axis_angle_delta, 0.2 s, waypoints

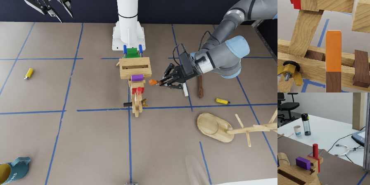R 408 -200 452, 66 58 -48, 62 -78 -9, 36. L 537 160 208, 6 -72 -69, -97 -21 13, 15. Camera 807 5 703, -41 7 -91, 6 100 5

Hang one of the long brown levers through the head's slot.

right position: 0.0 0.0 0.0; gripper: 3.6
left position: -1.2 0.0 -1.2; rotation: 0.06 0.23 -0.97 2.1; gripper: 0.0
